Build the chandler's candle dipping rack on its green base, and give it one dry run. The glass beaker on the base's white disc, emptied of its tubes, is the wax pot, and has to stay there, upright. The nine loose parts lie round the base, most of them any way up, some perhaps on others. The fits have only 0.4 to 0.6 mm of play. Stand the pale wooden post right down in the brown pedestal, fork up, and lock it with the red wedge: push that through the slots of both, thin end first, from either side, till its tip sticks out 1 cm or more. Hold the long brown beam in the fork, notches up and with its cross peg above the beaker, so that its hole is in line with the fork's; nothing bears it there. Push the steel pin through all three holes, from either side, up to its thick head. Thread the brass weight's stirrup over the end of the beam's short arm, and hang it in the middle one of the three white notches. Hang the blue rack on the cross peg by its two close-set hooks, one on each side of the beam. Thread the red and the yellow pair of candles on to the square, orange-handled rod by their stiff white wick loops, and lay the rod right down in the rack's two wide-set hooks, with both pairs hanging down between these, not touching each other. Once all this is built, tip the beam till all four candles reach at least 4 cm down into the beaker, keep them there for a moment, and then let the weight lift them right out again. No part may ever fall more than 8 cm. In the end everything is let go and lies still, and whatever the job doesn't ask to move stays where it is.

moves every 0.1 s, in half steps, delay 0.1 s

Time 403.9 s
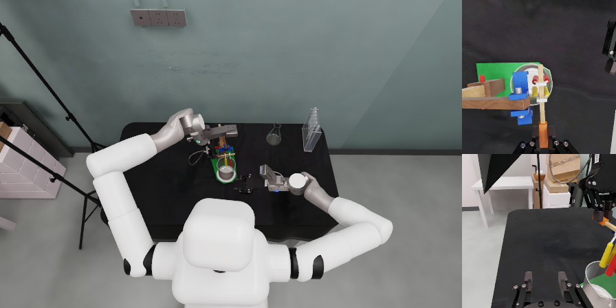C558 R509762376404527510510500599037e622713313 L489754407531595502514498401011e413671348

hold
hold
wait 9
L499502506502498498490
L499502510
L497502512502498496490
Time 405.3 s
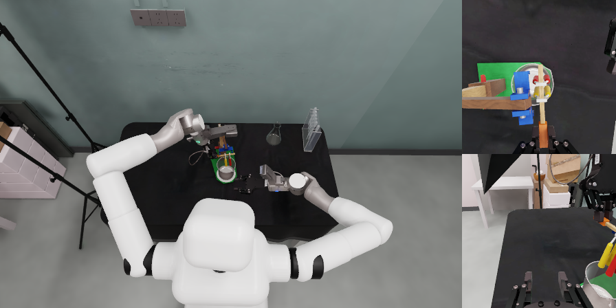C558 R509762376404527510510500599037e622713313 L489755407531595503514498401011e412672348

L498500516
L498500518502496496490
L498500516502496496490
L499500510503498496490
L499498510506500497490
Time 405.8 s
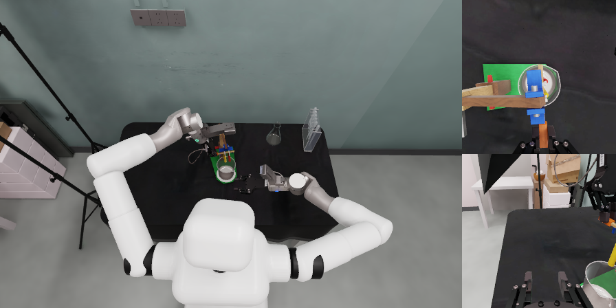C558 R509762376404527510510500599037e622713313 L488755410534594504515499401011e412673349

L501498506506500497490
L500500504
L500504502
L502506500
L502508500502500498490
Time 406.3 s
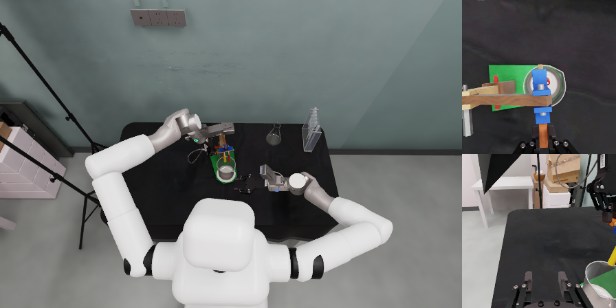C558 R509762376404527510510500599037e622713313 L488756412535593508516502401011e411674348

L502508500
L502504498500496496490
L502500498500494496490
L502500498500492498490
L504500498500492498490
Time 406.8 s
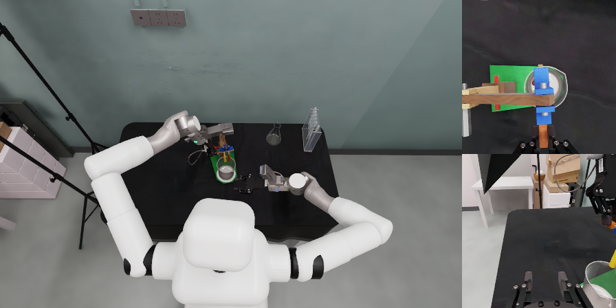C558 R509762376404527510510500599037e622713313 L488757413536593509518502402011e409675348

L502498498498496502490
L500498498499500506490
L502498500499502508490
L500498500499500508490
L500498502499500508490
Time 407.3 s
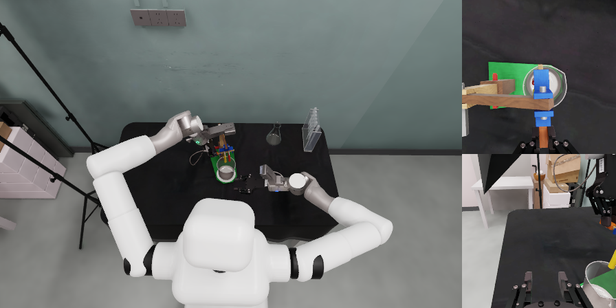C558 R509762376404527510510500599037e622713313 L488757412533594509521502402011e411675349

L500498502499500508490
L498498502499500508490
L498498502499500508490
L498498500497500504490
L500498496492502501490
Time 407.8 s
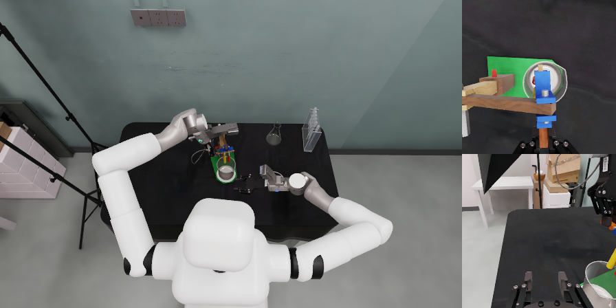C558 R509762376404527510510500599037e622713313 L488757412527596507520501402011e416673350

hold
hold
hold
hold
hold
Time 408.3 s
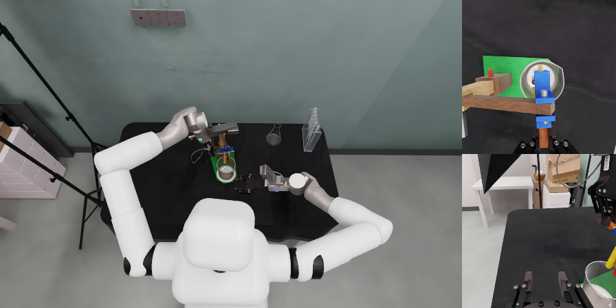C558 R509762376404527510510500599037e622713313 L488757412526596504520498402011e417673350

hold
hold
hold
hold
hold
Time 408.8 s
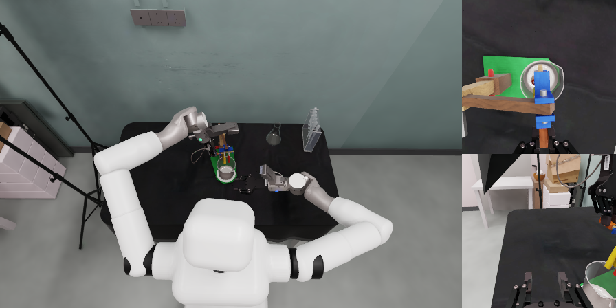C558 R509762376404527510510500599037e622713313 L488757412526596504520498402011e417673350

hold
hold
hold
hold
hold
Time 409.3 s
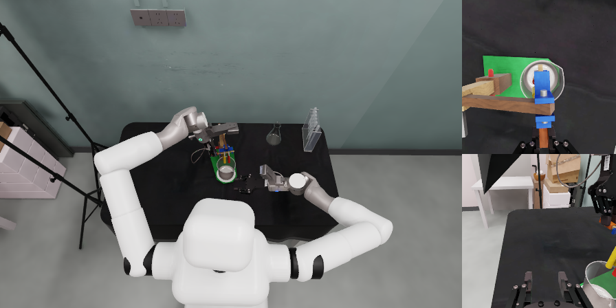C558 R509762376404527510510500599037e622713313 L488757412526596504520498402011e417673350

hold
hold
hold
hold
hold
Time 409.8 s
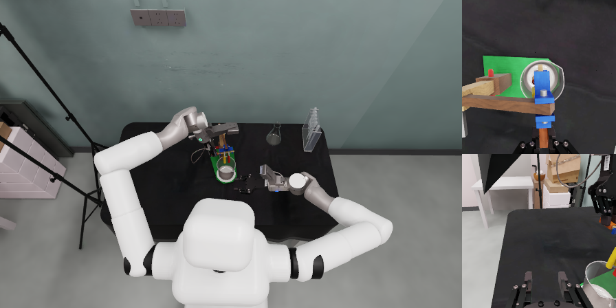C558 R509762376404527510510500599037e622713313 L488757412526596504520498402011e417673350

hold
hold
hold
hold
hold
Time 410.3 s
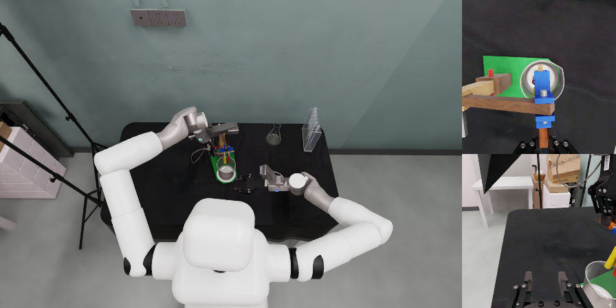C558 R509762376404527510510500599037e622713313 L488757412526596504520498402011e417673350

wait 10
L500500500500500500514
L500500500500500500511
L500500500500500500508
hold
hold
hold
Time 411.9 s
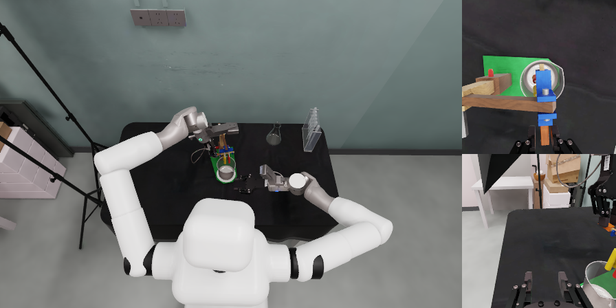C558 R509762376404527510510500599037e622713313 L488757412526596504520498402020e417672350

L496486500
L492472499
L490452503
L489438505502498502500
L503422522508498501500
L518414532512498501500
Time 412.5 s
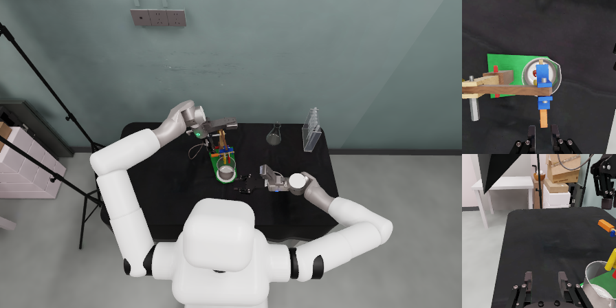C558 R509762376404527510510500599037e622713313 L487747412526597504520499402020e418668348

L535436542514498500479
L546460549516498500479
L539480538512498501490
L532508528508498499500
L525526525508500499500
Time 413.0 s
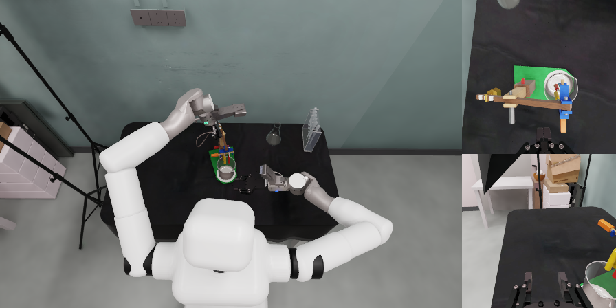C558 R509762376404527510510500599037e622713313 L495735422525596516522511403000e426664348

L522534517506500499500
L520526514
L517518510502500498500
L511516507
L506516503
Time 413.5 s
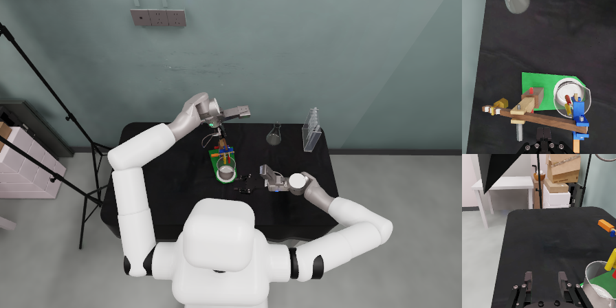C558 R509762376404527510510500599037e622713313 L499741427525595521522515404000e429668351

L506516501502500500500
L506516501
L506516497
L504516498
L504510498
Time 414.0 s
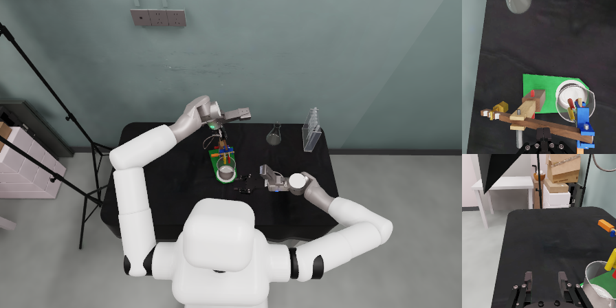C558 R509762376404527510510500599037e622713313 L499745428525594522522516404000e429670352

L504506498
L504502498
hold
hold
hold
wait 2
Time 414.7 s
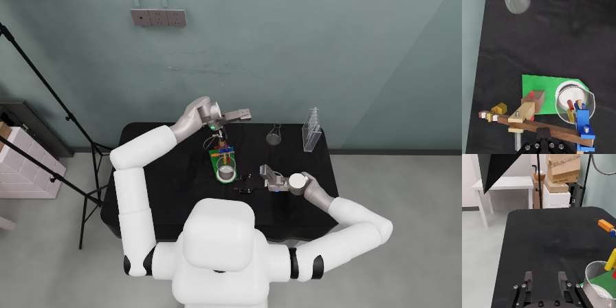C558 R509762376404527510510500599037e622713313 L500745427525594522522516404000e429671353

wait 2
L500506500
L500510500502500498500
L500512498
L500512496
L500512496
L500512496500500498500
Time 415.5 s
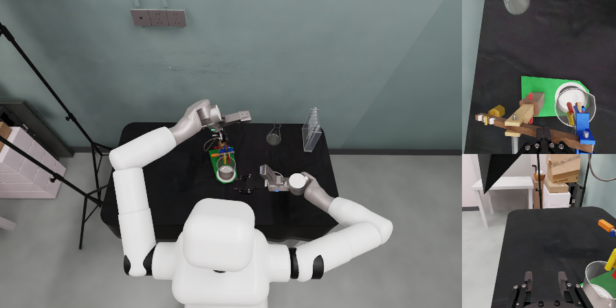C558 R509762376404527510510500599037e622713313 L500748427526594522522517404000e428672353

L500512496
L499514494
L500510496
L499510494
L499510494
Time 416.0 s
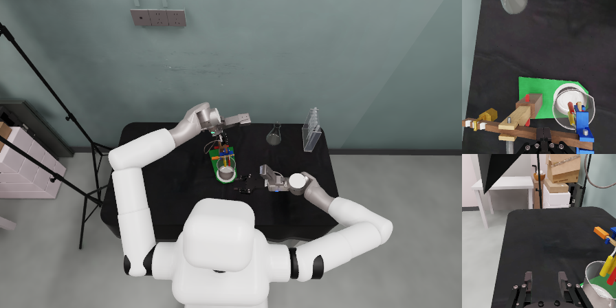C558 R509762376404527510510500599037e622713313 L501751426527594523522517404000e426674353

L499512492
L499512492
L499512492
L499512494
L499514494
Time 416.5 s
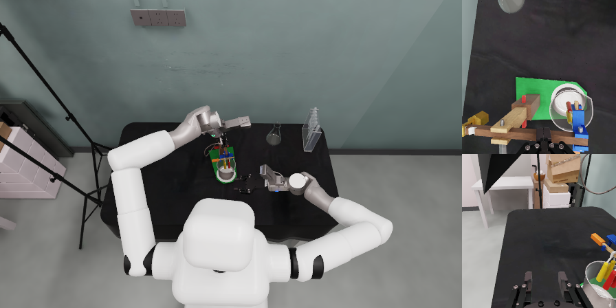C558 R509762376404527510510500599037e622713313 L501753424527594523522517404000e425675354

L500514496
L500512496e502496500
L500512498
L496514500
L498514498
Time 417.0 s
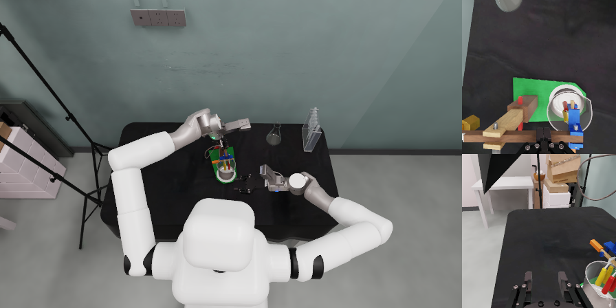C558 R509762376404527510510500599037e622713313 L501756423527594522522516404000e425675354

L498512498
L498508498
L498504500
hold
hold
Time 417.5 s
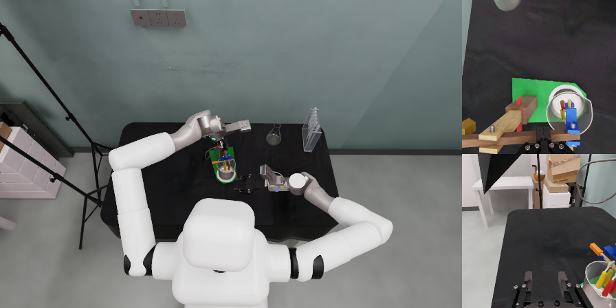C558 R509762376404527510510500599037e622713313 L501758423527594522522517404000e425676354

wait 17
L500496500
L500492500
L500484502
L498478504
L497476506
L497478508
L497478512
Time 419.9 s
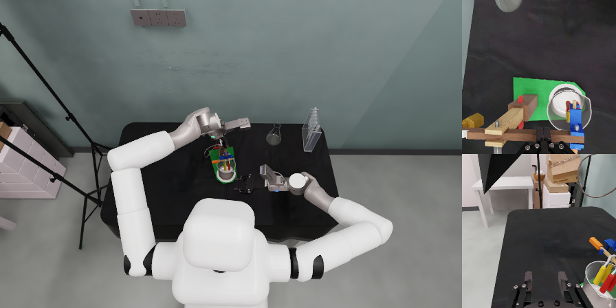C558 R509762376404527510510500599037e622713313 L501755424527594522522516404000e425674353

L500478514
L500478514
L499478510
L499480508
L499482508
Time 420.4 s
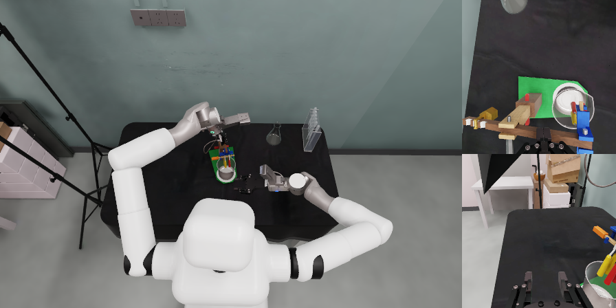C558 R509762376404527510510500599037e622713313 L500750426527594522522516404000e427672353

L501482506
L500478504
L500478502
L500478502
L498470498
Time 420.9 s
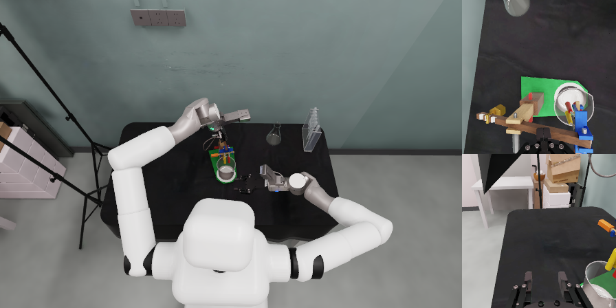C558 R509762376404527510510500599037e622713313 L500746427527594522522516404000e428670352

L496462497
L491446495502500502540
L487436494502500500540
L489440495502500500540
L490450497502500500540
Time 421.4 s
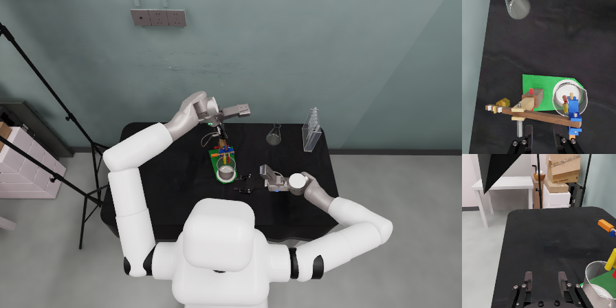C558 R509762376404527510510500599037e622713313 L499735425527594522522516404034e427665349

L494472501502498500528
L496488502502498500515
L498496502
hold
hold
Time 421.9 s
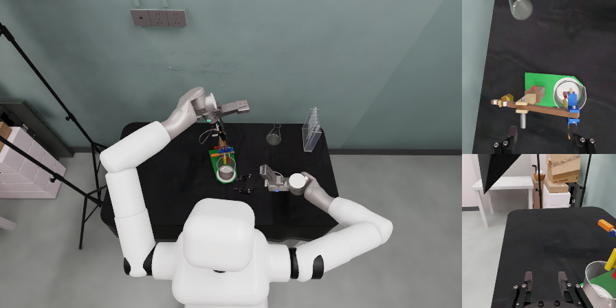C558 R509762376404527510510500599037e622713313 L498730425527594522522517404069e427663347

hold
hold
hold
hold
hold
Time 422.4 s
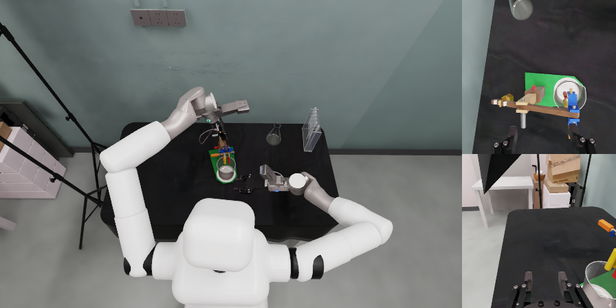C558 R509762376404527510510500599037e622713313 L498730425527594523522517404069e427663347

hold
hold
hold
hold
hold
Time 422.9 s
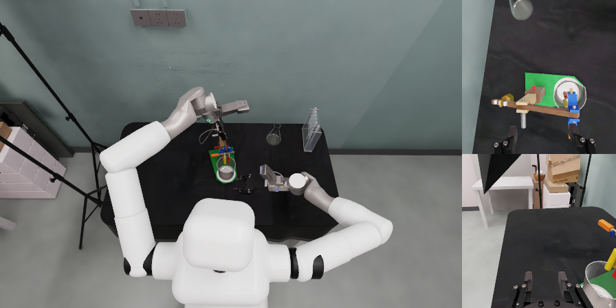C558 R509762376404527510510500599037e622713313 L498730425527594523522517404069e427663347

done
